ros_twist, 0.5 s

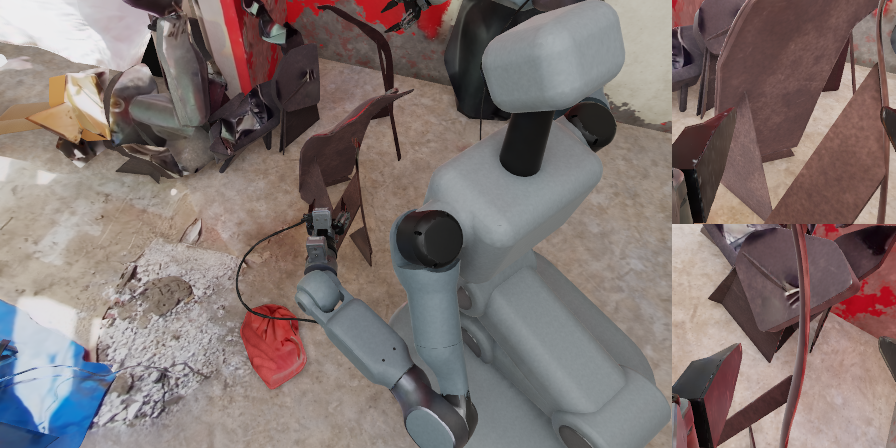R 738 -310 526, 53 57 -62, 84 -41 34, 70. L 320 203 455, 75 -61 -24, -60 -79 13, 71. Camera -229 570 1460, 41 -29 -86, -58 -81 0

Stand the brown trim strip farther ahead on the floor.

right_twist: {linear: {x: -0.041, y: -0.045, z: 0.050}, angular: {x: 0.00, y: 0.00, z: 0.00}}
right_gripper: {position: 0.071}
left_twist: {linear: {x: 0.025, y: -0.127, z: 0.072}, angular: {x: -0.26, y: -0.28, z: -0.34}}
left_gripper: {position: 0.071}
